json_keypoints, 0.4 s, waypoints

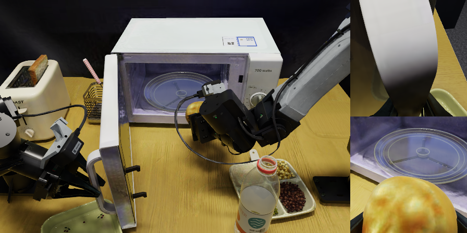R 151 -36 114, 85 42 -33, 45 -89 3, 66. L -101 168 136, -7 -88 -48, -100 8 0, 23. Camera -429 -9 549, 80 6 -60, 5 -100 -3
{"right": {"points": [48.8, -85.7, 152.7, 131.3, 2.6, 112.3, 169.9, -74.2, 114.8]}, "left": {"points": [-92.6, 273.2, 193.5, -122.3, 169.7, 136.4, -79.8, 166.2, 136.6]}}

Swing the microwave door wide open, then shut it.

{"right": {"points": [54.7, -75.6, 141.0, 145.0, 8.1, 109.0, 178.1, -69.4, 110.5]}, "left": {"points": [-90.3, 276.7, 195.5, -108.3, 170.4, 142.0, -88.4, 168.8, 142.2]}}
